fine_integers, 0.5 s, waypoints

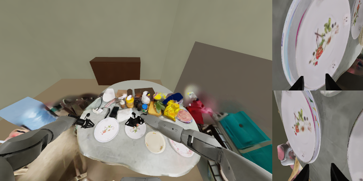R 535 158 100, 1 81 -59, 0 -59 -81, 25. L 522 509 95, 0 -80 -60, 0 -60 80, 25. Base. Camera 155 59 880, 77 0 -64, 1 -100 0
53470,15848,9972,-22021,23,-138,2499,52195,50894,9455,22140,-1,11,2483,0,0,0

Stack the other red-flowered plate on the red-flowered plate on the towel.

52434,21341,8972,-22246,22,57,2610,52384,52496,8055,22140,-1,11,2618,0,0,4
